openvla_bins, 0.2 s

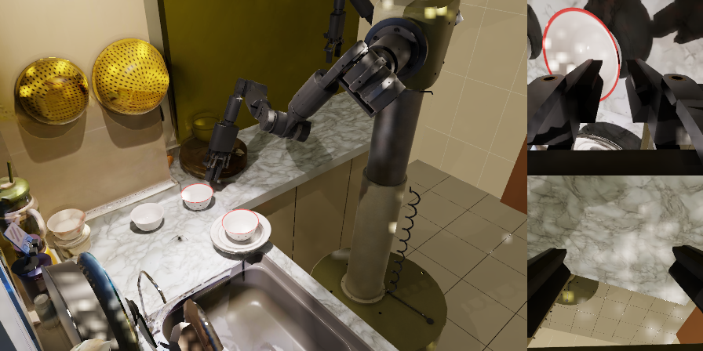R 307 -512 1866, -2 82 57, 52 -48 71, 78. L -188 4 1524, -31 90 30, 69 0 72, 19. Base. Head 51 50. Camera 963, 0 -83 -56

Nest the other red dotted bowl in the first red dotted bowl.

128 128 128 128 128 128 255 126 134 130 128 127 128 97 128 128 128 128 128
